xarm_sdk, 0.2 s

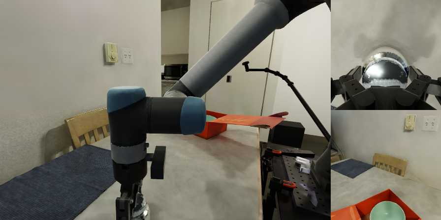R 510 387 34, 0 0 -100, -41 91 0, 84. Camera 292 632 374, 45 -86 -25, -88 -47 0
arm.set_servo_cartesian([510.4, 386.7, 34.1, -180.0, -0.1, -155.6])
arm.set_gripper_position(843)

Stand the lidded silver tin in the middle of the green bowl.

arm.set_servo_cartesian([510.2, 382.9, 46.6, -180.1, 0.0, -155.6])
arm.set_gripper_position(437)
